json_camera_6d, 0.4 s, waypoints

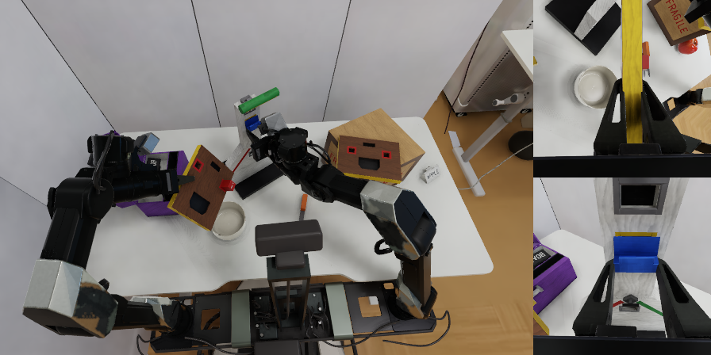R -28 -128 739, -56 -62 55, 82 -50 27, 40. L -184 3 654, 60 -10 80, 80 -5 -60, 16. Camera 829, -2 -52 -86
{"right": {"position": [-0.028, -0.128, 0.739], "rotation": [-0.105, -0.602, -0.792, 0.821, -0.501, 0.273], "gripper": 0.040}, "left": {"position": [-0.184, 0.003, 0.654], "rotation": [-0.104, -0.993, -0.052, 0.796, -0.052, -0.603], "gripper": 0.016}}

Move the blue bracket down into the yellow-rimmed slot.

{"right": {"position": [-0.029, -0.124, 0.749], "rotation": [-0.103, -0.605, -0.790, 0.821, -0.500, 0.276], "gripper": 0.000}, "left": {"position": [-0.184, 0.003, 0.656], "rotation": [-0.104, -0.994, -0.045, 0.797, -0.056, -0.602], "gripper": 0.000}}
